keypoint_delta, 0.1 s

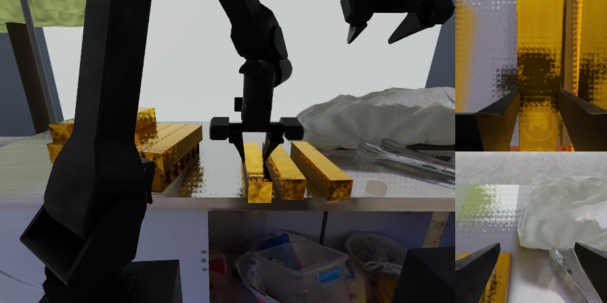R 303 -59 549, -3 64 77, 100 0 4, 86. L 57 189 493, 0 98 21, 100 0 0, 38. Camera 231, 0 33 94, 100 0 0

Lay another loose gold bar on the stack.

R500500500500500500500500500 L500488499494501501506501501
